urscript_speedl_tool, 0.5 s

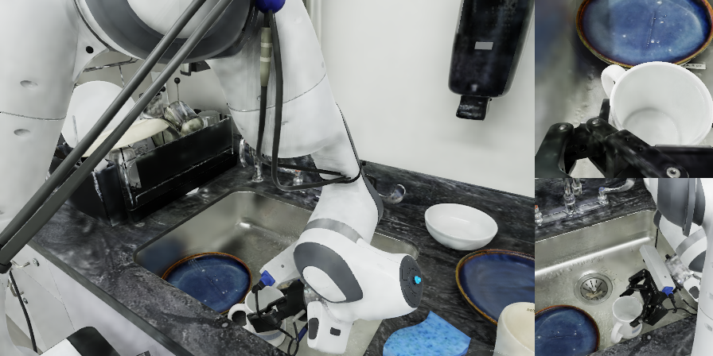R -28 566 540, -61 62 49, 67 6 74, 88. Camera 500, -2 45 89, 100 4 0

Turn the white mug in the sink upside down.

speedl(in_tool([0.002, 0.000, 0.006, 0.00, 0.00, 0.00]), a=5)
rq_move(11)
